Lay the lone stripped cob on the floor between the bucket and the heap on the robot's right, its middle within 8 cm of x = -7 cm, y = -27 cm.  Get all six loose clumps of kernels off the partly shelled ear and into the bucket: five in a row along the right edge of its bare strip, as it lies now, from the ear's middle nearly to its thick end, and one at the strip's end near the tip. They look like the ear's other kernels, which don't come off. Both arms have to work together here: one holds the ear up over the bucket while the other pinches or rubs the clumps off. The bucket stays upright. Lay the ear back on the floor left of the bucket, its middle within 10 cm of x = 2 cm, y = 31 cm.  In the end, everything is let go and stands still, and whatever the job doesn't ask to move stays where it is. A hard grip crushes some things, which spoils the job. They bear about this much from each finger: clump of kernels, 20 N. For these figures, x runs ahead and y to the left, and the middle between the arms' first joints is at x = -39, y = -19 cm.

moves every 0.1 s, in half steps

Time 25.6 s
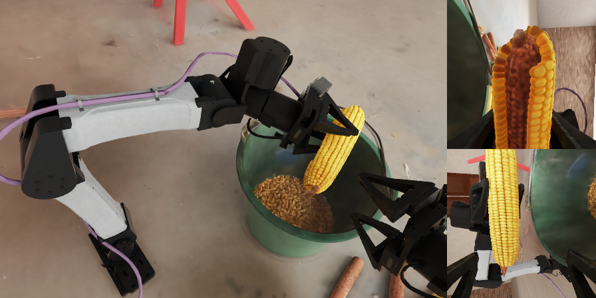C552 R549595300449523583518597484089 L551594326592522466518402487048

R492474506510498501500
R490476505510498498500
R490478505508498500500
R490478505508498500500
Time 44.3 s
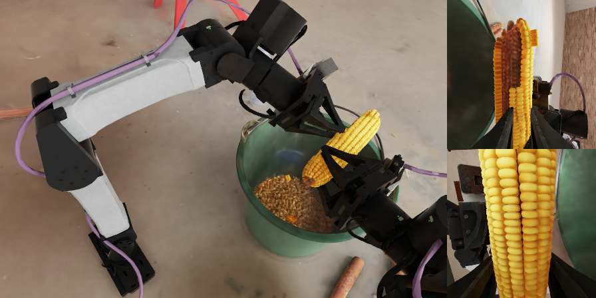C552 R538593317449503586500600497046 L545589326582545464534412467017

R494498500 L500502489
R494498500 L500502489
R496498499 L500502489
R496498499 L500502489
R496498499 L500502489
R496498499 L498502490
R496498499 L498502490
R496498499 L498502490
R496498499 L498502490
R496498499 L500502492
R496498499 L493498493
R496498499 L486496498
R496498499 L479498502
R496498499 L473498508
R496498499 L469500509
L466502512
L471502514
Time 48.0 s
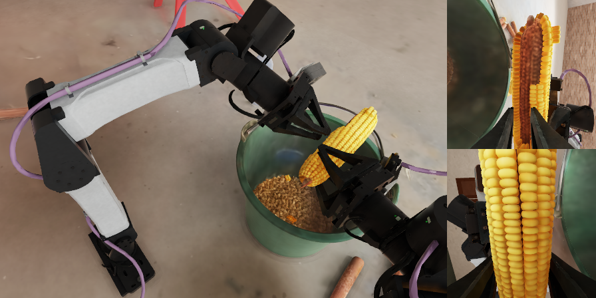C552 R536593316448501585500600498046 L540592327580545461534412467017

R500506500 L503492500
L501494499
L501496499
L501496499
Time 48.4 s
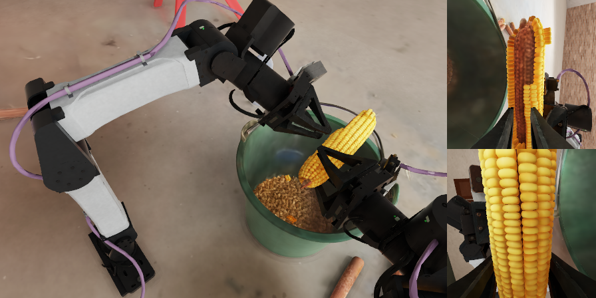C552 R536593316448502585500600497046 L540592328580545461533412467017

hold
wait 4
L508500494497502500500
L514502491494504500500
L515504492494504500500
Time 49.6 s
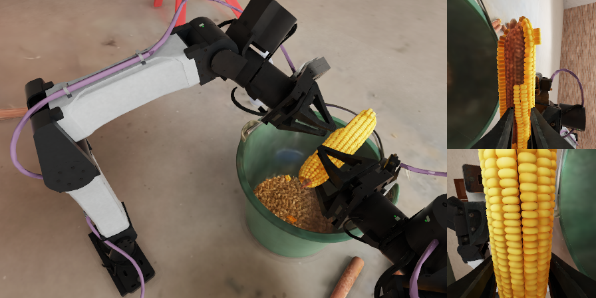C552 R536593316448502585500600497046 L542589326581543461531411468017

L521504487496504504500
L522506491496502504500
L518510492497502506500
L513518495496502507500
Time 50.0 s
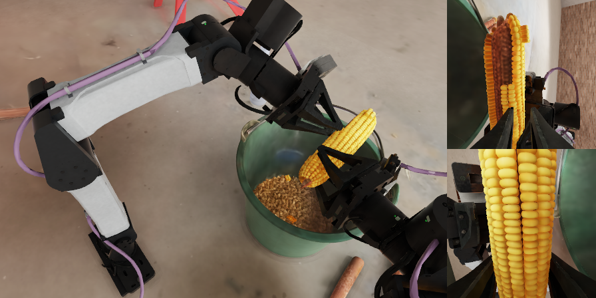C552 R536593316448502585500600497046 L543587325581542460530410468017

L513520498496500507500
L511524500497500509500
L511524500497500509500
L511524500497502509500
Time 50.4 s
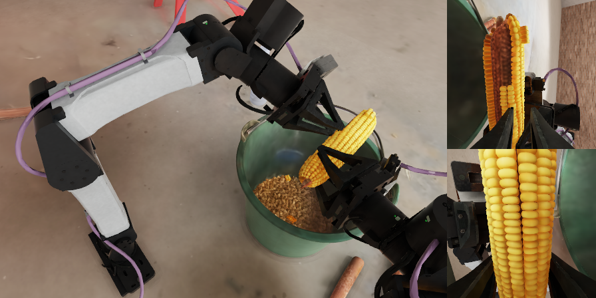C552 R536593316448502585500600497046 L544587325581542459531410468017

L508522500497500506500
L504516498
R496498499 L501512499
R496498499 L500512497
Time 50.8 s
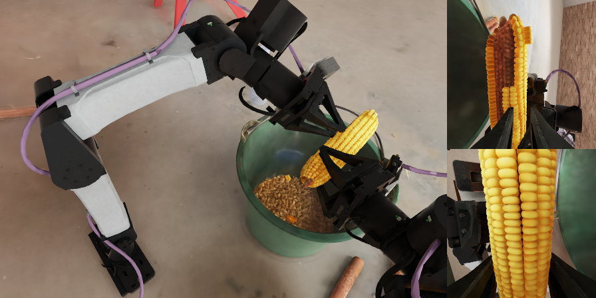C552 R537594317448503586500600496046 L544588325581543459531410468017

R497496500 L500512497
L500512497
R497496500 L499508499
R497492500 L497506497
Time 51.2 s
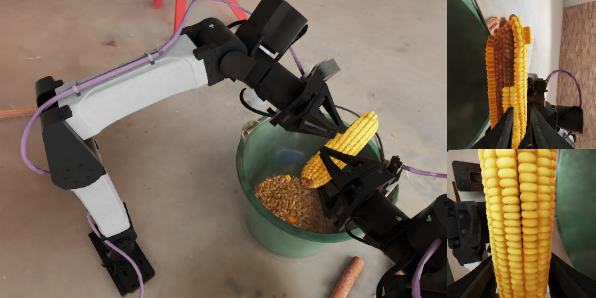C552 R537594317449504586499600495046 L545589325581543459531410469017

R497492500 L497504497
R497492500 L497504497
R496492499 L497504497
R497492500 L497504497
R497492500 L497504497
R497492500 L497504497
R497492500 L497504497
R497492500 L497504497
R497492500 L497502497
R497492500 L497502497
R497492500 L492502503
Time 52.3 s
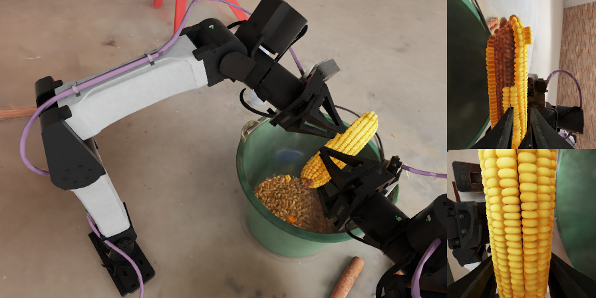C552 R537594317449504586499600495046 L545589325581543460532411468017

R499492499 L486500509
R499492499 L481506515
R499494499 L479512519
R500494500 L481516520
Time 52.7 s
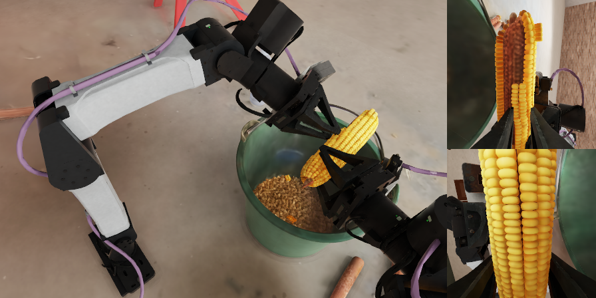C552 R537593317448502586500600498046 L543590325580544459533411470017

L485514519
R501504499 L495504514
R501504499 L503504508
R501506499 L507502507
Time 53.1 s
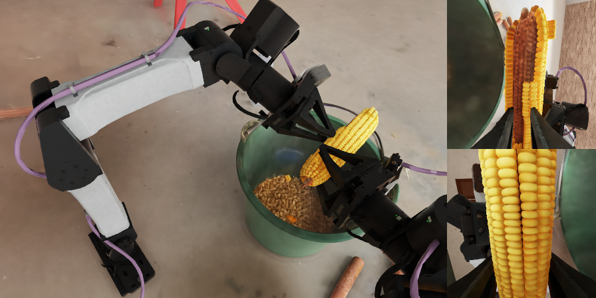C552 R537593317448501585500600498046 L542592326579543457533410471017

R503504500 L509500508
R503504500 L511500505
R501504499 L510500507
L510498507
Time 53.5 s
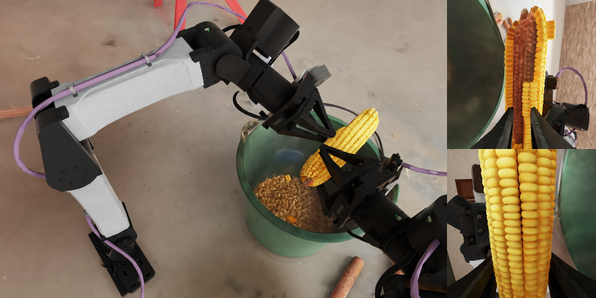C552 R537593317448502586500600498046 L542592326580544458533411470017

L510498507
L510498507
L509498505
L509496505
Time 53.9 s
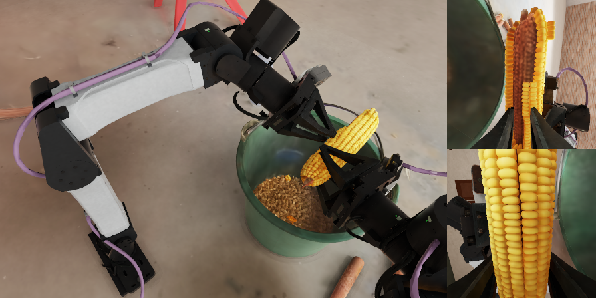C552 R537593317449502586500600498046 L542592326580544459534411470017

L509496505
L507496504
L506496505
L506496505
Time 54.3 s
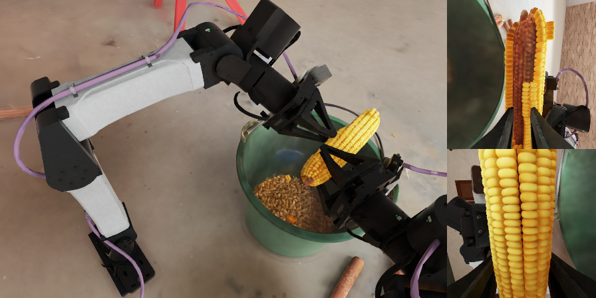C552 R537593317449502586500600498046 L542592326580544459533411470017

L504496504
R497502497 L504496504
R497502497 L503496503
R497500497 L502496504
R494500497 L502496504
R494500497 L500496503
R494500497 L500496503
R496500499 L500496503
R496500499 L500496503
R496500499 L500496503
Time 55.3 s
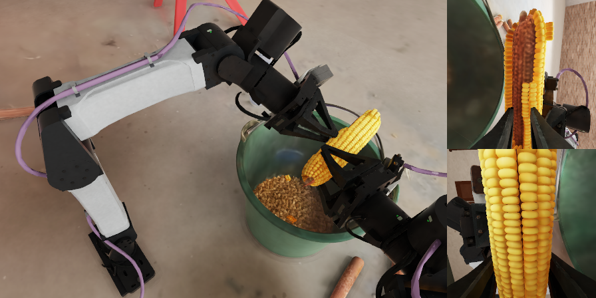C552 R538593317449502586500600497046 L543592326580544459533411469017

R494500497 L500496503
R497500497 L500496503
R496500499
R496500499
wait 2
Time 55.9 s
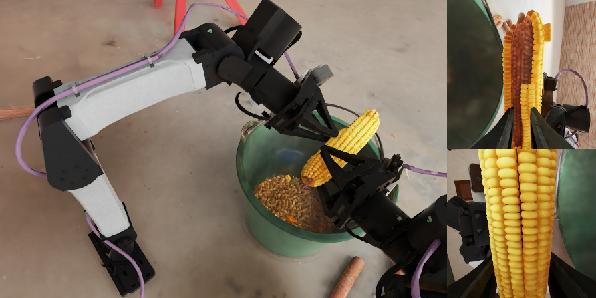C552 R537593317449502586500600497046 L543592326580543459533411469017

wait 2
L503496497
L507496496
L510494495
L511494494
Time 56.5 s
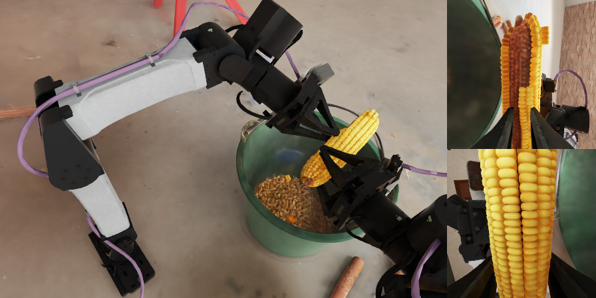C552 R537593317448503586500600497046 L544591326580543459532411469017

L511492491
R504498501 L511492488
R507498501 L508492488
R506500503 L505496489
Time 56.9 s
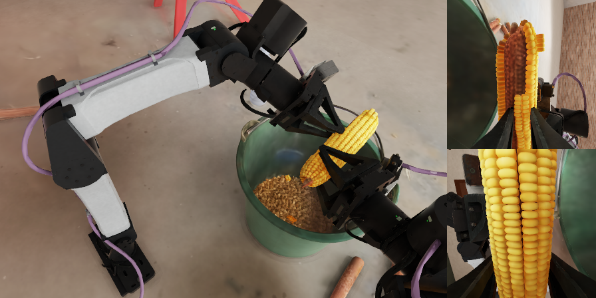C552 R537593316448502586500600497046 L545590327581543460532411468017

R504504501 L501498487
R503504503 L500500489
R503504503 L500500489
R503504503 L500500489
R503504503 L500500489
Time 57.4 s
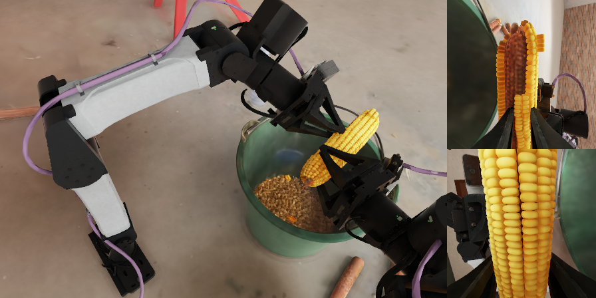C552 R537593316448502586500600497046 L545590327581543460532411469017

R501504501 L500500489
R501504501 L498500490
R501504501 L498500490
R500504503 L498500490
R500504503 L498500490
L498500490
L494500486
L491498483
L488498481
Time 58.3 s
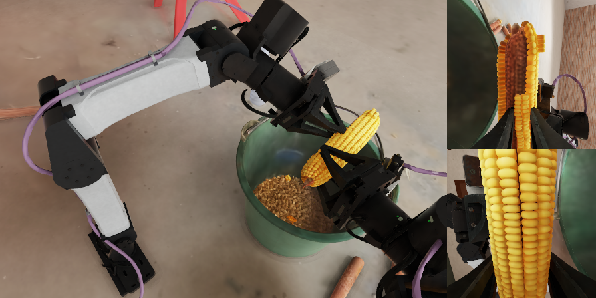C552 R537593316449502586500600497046 L546590326581544461533411469017

L482498478
L482498478
L482498478499506501500
R500504503 L485498478497506500500
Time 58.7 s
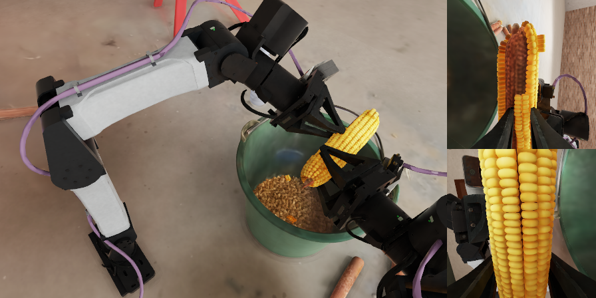C552 R537593316448502585500600497046 L545590326581544462534411469017

R501504501 L485498478497506500500
R501504501 L485498478497506500500
R501502501 L485498478497506500500
R503504503 L487498479497508500500
R503504503 L491500483496506502500
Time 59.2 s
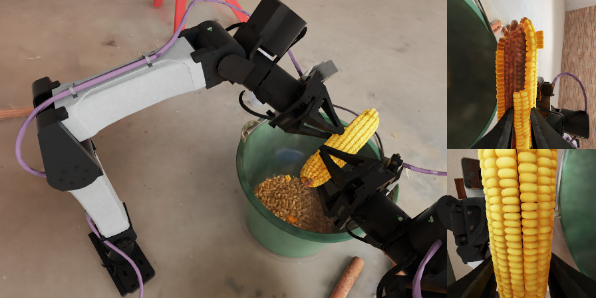C552 R537593316448502585500600497046 L545590326582544462533411468017

R503504503 L491502486496506502500
R503504503 L491502486496506502500
R503504503 L491502486496506502500
R503504503 L493502487496506502500
R503504503 L493502487496506502500
R503504503 L493502487496506502500
R503504503 L493502487496506502500
R503504503 L494502489496506502500
R503504503 L494502489496506502500
R503504503 L494502489496506502500
R503504503 L493502487496506502500
R503504503 L494502489496506502500
R503504503 L494502489496506502500
R503504503 L494502489496506502494
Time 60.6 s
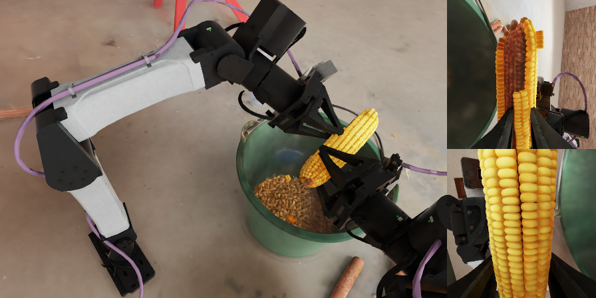C552 R536593316447502585500600497046 L544590325582544462533411468016

R503504503 L494502489496506502494
R503504503 L494502489496506502495
R503504503 L494502489496506502505
R503504503 L495502487496506502500
R503504503 L498502493496506502500
R503504503 L504502498496506502500
R503504503 L512504508496506502500
R503504503 L519504518496506502500
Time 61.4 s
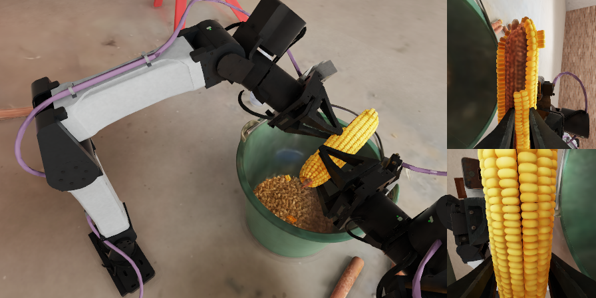C552 R537593316448502585500600498046 L544590325581545462534411468014

R503504503 L529504527497506500500
R501504501 L532504536
R497504500 L535504544
R493504499 L537506554
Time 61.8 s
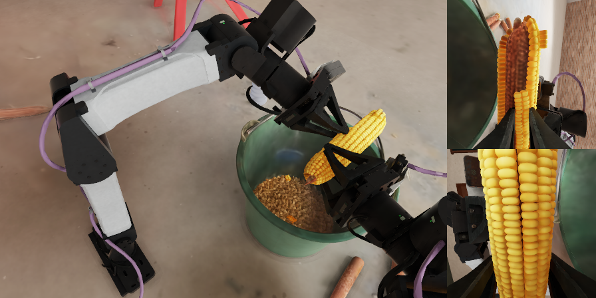C552 R539593317452502587500600498046 L547590326578544456533411470014

R490504496499494499490 L530500564503494497500
R486504495499492499490 L523496574507492496500
R483504495499490499490 L511490582510488495500
R483504495499490499490 L503484588514484494500
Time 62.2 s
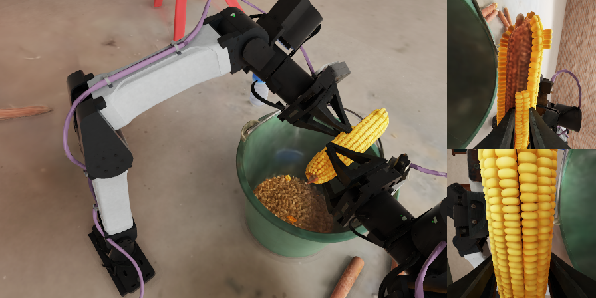C552 R539592317451501587500600499046 L547589326574543449533410473014

R483506495497492500490 L500488579514482491514
R490510496496494502490 L501494575514480488511
R499514499493498502490 L495502564509478481506
R516512504496506502490 L483506547504476479500
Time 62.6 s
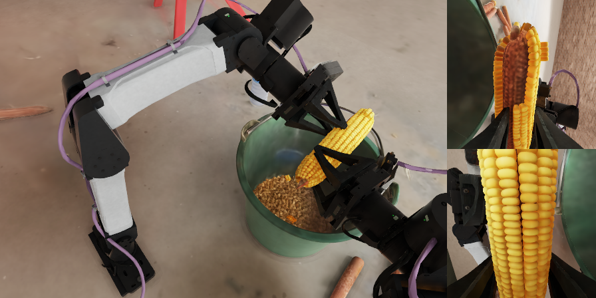C552 R534593316445502583500600497046 L545591327575540448532408476025

R520504505499508501490 L470500532496474472500
R527494506501512501490 L464488524492474468500
R533490509503516500490 L462488517486474465500
R530488509504516501490 L472486518486476465500
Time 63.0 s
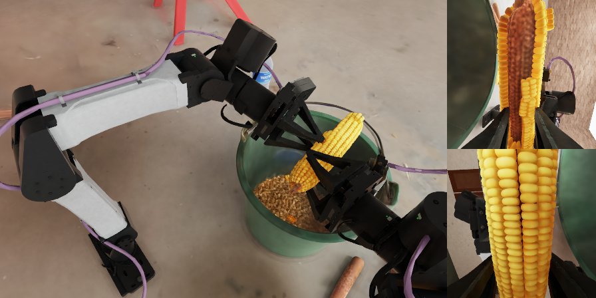C552 R532595315442504581500600495046 L536594322582526448522403486025

R531488508506516500490 L487482529491476472500
R529488508506512500490 L494478530491478475500
R523488505506510500490 L497478533492476476500
R508496500 L497476533495474476500
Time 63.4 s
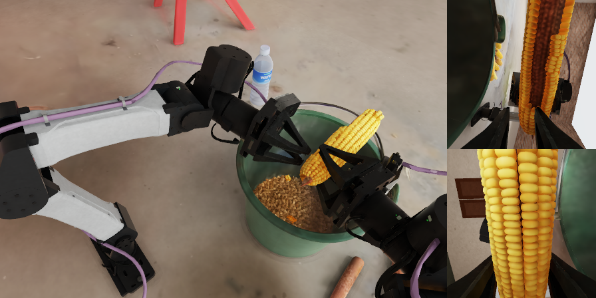C552 R537593317449501586500600499046 L531597318583516447517401497025

R493502496 L498466534499474475500
R491504495 L503460538502474474500
R491504495496496502490 L504466539502474477500
R491504495496496502490 L504468539501474479500
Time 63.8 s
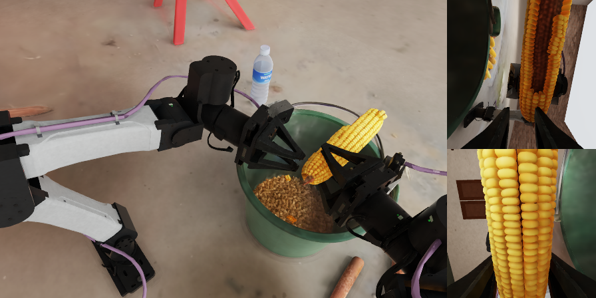C552 R538593317449501586500600499046 L529597316584509447511401502025

R491504495 L504470539501474479500
R493504496 L504470539501472479500
R494504495 L507468545504472481500
R494504495 L511466549505472483500
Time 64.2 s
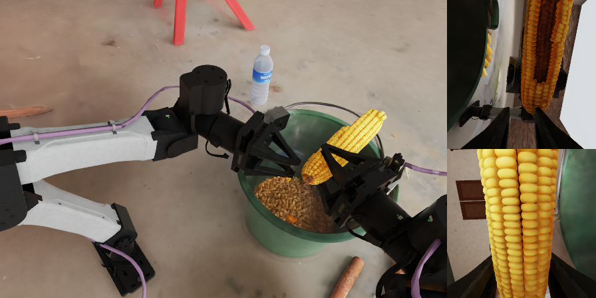C552 R538593317449502586500600498046 L527597313584505446508400505025

R496502496 L514466555507470484500
R496498496 L514470555507470487500
R496494496 L514474555507472487500
R497492497 L514474555507472487500
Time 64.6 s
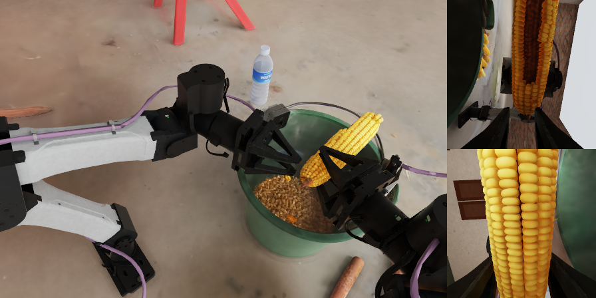C552 R537594317449503586500600496046 L527596314584503447506400504025

R499492499 L514478549505474489500
R500494500 L514482543504476493500
L511490532503482494500
L508494521501488499500
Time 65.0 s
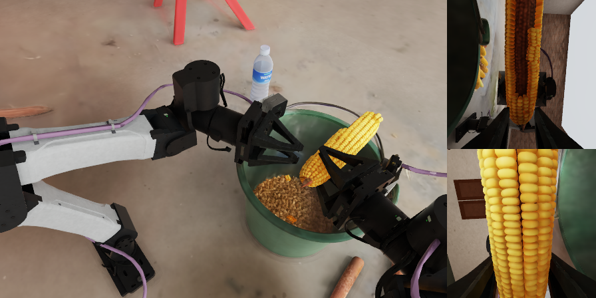C552 R537594317448503586500600497046 L529594318589501454502400502025

L505496513501494499500
L503500506
hold
hold
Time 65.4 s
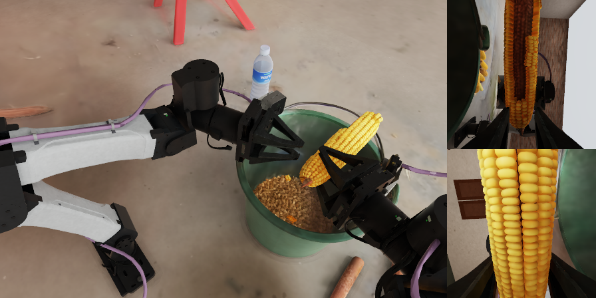C552 R537594317448503586500600497046 L529593320590500457502400502025

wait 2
L503500494
L507500490
L512502484503502500500
L515502481
L516502477504504498500
L511500483
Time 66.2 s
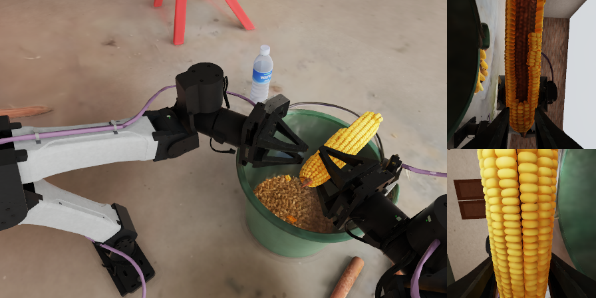C552 R537594317448503586500600497046 L531594318590501456502400502025

L509498484
L508496483
L511496480
L511496480
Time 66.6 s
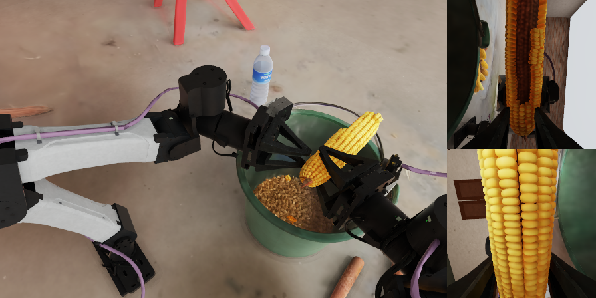C552 R537593317448503586500600497046 L532594316590501456502400502025

L508496483
L505496489
L504496493
L503496491
L503496491
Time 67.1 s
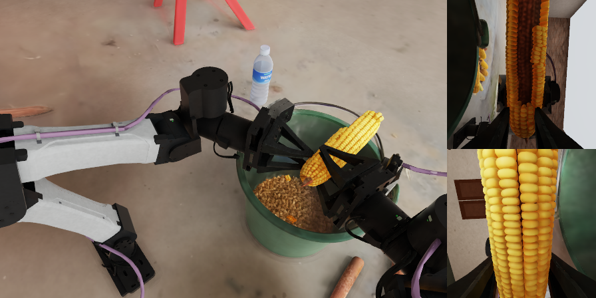C552 R537593317448502586500600497046 L532594315590501456502400502025

L503496491
L503496491
L503496491
L501498493
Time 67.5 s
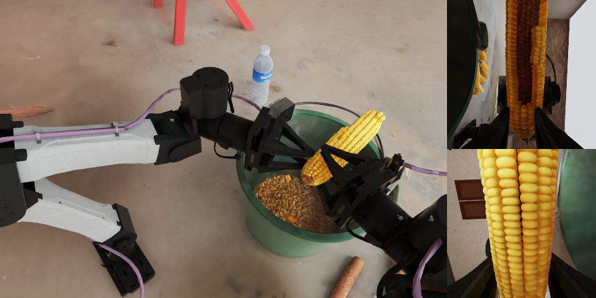C552 R537593317449502586500600497046 L533594316590501457501400501025

R497502500 L500498492
R496504499 L500498492
R496504499 L498498493
R496504499 L498498493
R496504499 L498500493
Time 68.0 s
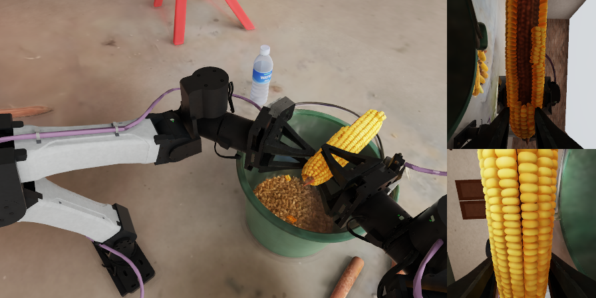C552 R538592317449502586500600498046 L533594316591501458501400500025

R496504499 L498500493
R496504499 L498500493
R496504499 L498500493
R496504499 L498500493
R497504500 L498500493
R497506500 L500502494500502500490
R497506500 L500502494500502500490
R497506500 L500506494499502501494
R497506500 L498508496
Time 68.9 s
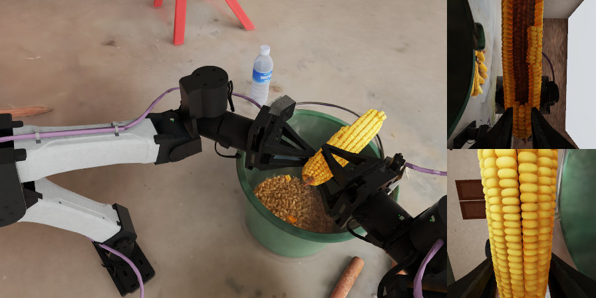C552 R538592317449502586500600498046 L533593315591500458500400500018

R497506500 L498508496
R497506500 L498508496
R497506500 L501508499
R497506500 L506508503
R497506500 L513508512
R496506499 L518506519
R493506499 L521506528
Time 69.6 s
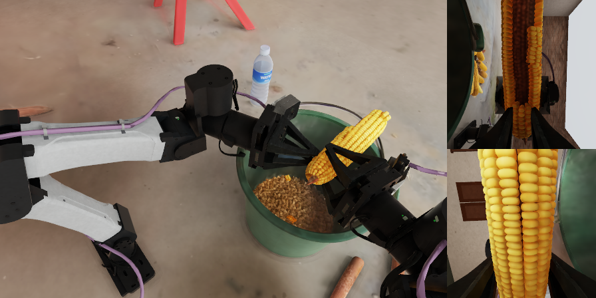C552 R540592317451502587500600498046 L535593316590500455500400500018

R486506498 L521506533
R480506495499494499490 L521506539
R476506494499490499490 L523506546499492501500
R471506492499488499490 L517506555503490506500
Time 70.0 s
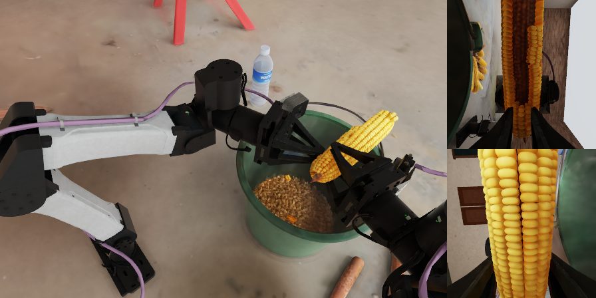C552 R542592318454502589500600498046 L537593317586500450500400500018

R467506491499486499490 L510506562506486508500
R464506491499484499490 L501508566513482515500
R466506490499484499490 L494510571520480519500
R470506491499486499490 L495506569529480527500
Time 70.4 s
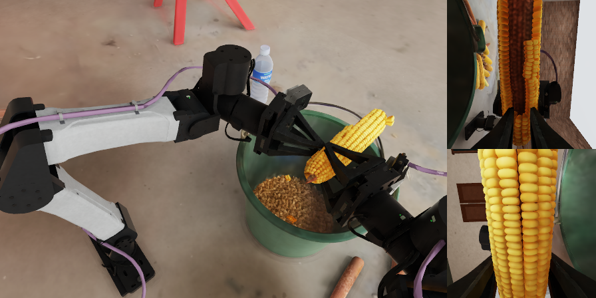C552 R537592317449502586500600498046 L537591320585507448503400492016

R489506495497492500490 L499508562535484536500
R521504504499506501490 L500524552535486547500
R527514506493508502490 L500500500500500500500
R524516506492508503490 L500500500500500500500
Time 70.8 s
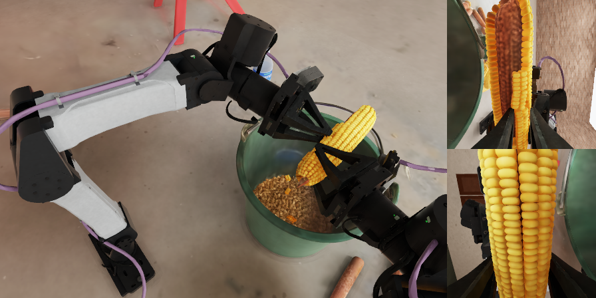C552 R534592316445501584501600499046 L539589322583520447512402483016

R520516505493506502490 L496500504
R521502509499510501490 L499482513
R520504508499510501490 L496484513503496497500
R519504509499510501490 L496486513503494497500
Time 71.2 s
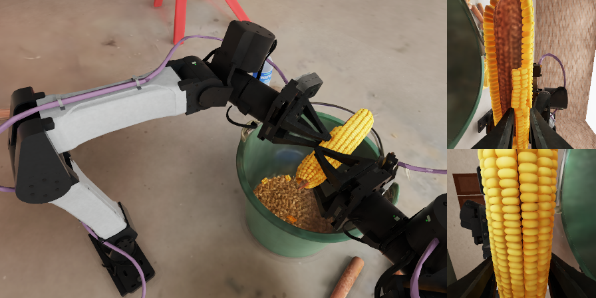C552 R535592316445502583501600498046 L539589321582520446513402484016

R519504509499510501490 L496484513504494496500
R516504507499508501490 L496486513504494496500
R513504507499508501490 L496486513504496496500
R510506507499506501490 L496486513503496497500
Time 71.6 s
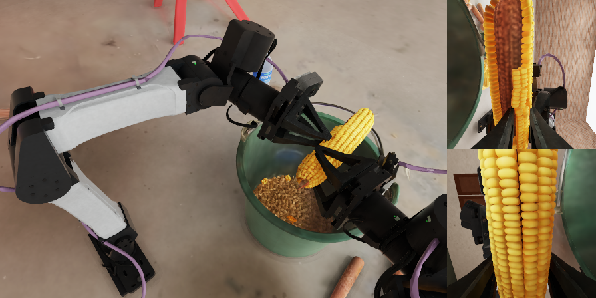C552 R535592316445501584501600499046 L539589321582520447513402484016

R510506507499506501490 L498488511
R509510505496506502490 L497492509
R507512504496504502490 L497496506
R506512503 L497496506
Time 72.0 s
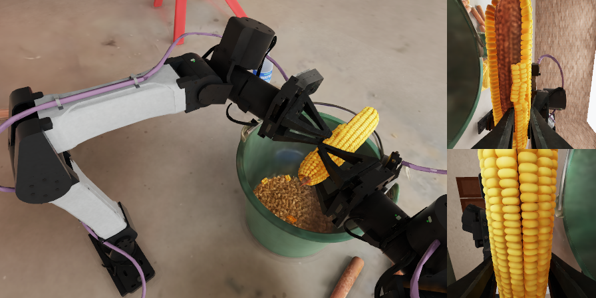C552 R536591316448501585500600499046 L539588321583520447513402483016

R501512501 L496498504
R500510500 L497498503
R499510499
R496504499
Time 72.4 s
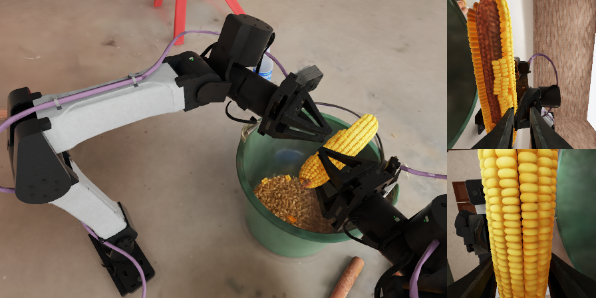C552 R537595317449505586499600494046 L538586322583518447510402482016

R493488499506496497490 L500508503
R493478499510496498490 L502514504499496504500
R496478499510496498490 L503516503497496506500
R496478499510496498490 L503516503497498506500
R496478499508494497490 L500516508499494507504
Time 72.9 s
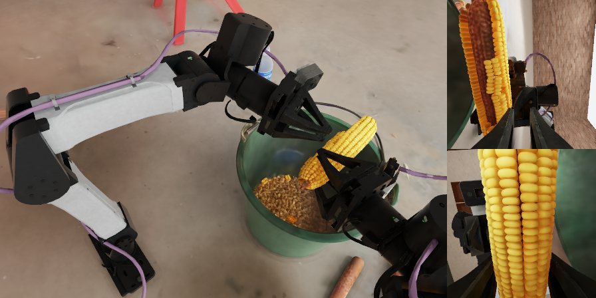C552 R537595316449505586499600494046 L538586322583518447509402482016

R496478499508494497490 L496518513502492510500
R499478499507490496490 L491520521505486515500
R501480499507488496490 L488518527508482518500
R501484499504490496490 L489510520506484514500
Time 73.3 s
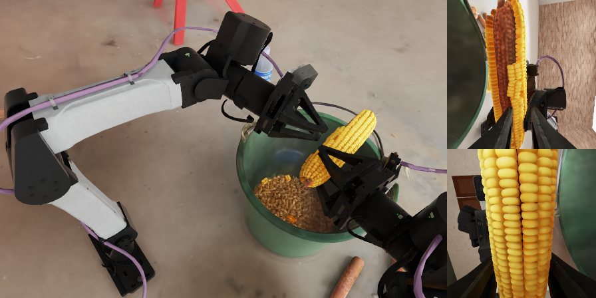C552 R537593317445503584500600497046 L537588324585523452516403481019

R500488497501490496490 L491508516509484514500
R496492496501488496490 L491512516509482517500
R496496496500490497490 L495508514507486513500
R498500496497490497490 L495510511508484515500
